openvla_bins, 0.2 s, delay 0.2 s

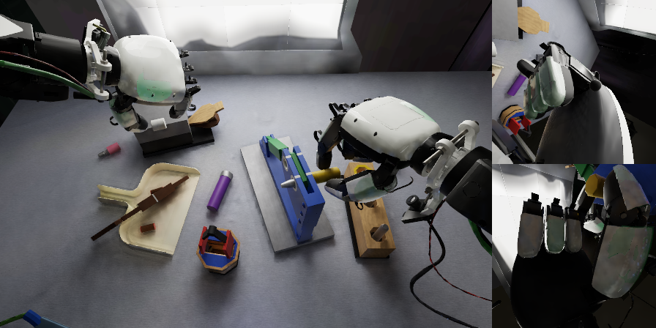R 119 16 433, -84 40 37, 26 89 -36, 16, tips 47 92 68, 47 51 70, 23 73 8, 36 71 -7, 49 71 -22. L -151 -80 512, 4 63 77, 91 -34 23, 38, tips 27 -105 77, 27 -39 80, 18 -73 13, 35 -70 1, 50 -70 -13. Camera 500, -4 -57 -82

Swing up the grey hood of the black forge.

128 128 128 128 128 128 0 128 128 128 128 128 128 128 128 128 128 128 128 128 128 128 125 127 129 129 126 133 119 128 128 128 128 128 128 128 128 128 128 128 128 128 128 128
